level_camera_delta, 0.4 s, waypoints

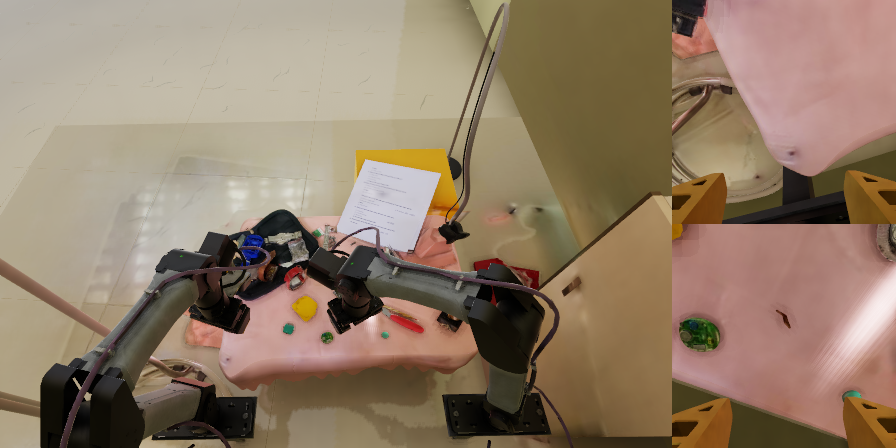R 29 822 306, -2 100 2, 87 1 50, 51. L -252 792 290, -1 100 0, 95 0 -32, 55. Camera 894, -1 82 57, 100 1 0

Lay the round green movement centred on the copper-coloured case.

R448513480498491497499 L500500500500500500501
